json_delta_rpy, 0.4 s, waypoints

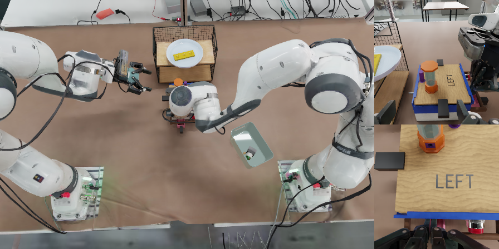R 290 39 82, 26 1 -97, 1 -100 0, 2. L 412 164 203, 3 -88 -47, -100 -2 -3, 83. Camera -185 17 1055, 40 -1 -91, -4 -100 -1

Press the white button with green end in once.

{"right": {"position": {"x": 1.6, "y": 0.4, "z": -0.5}, "rotation": {"roll": 0.0, "pitch": 0.0, "yaw": 0.2}}, "left": {"position": {"x": 0.1, "y": -0.1, "z": 0.2}}}
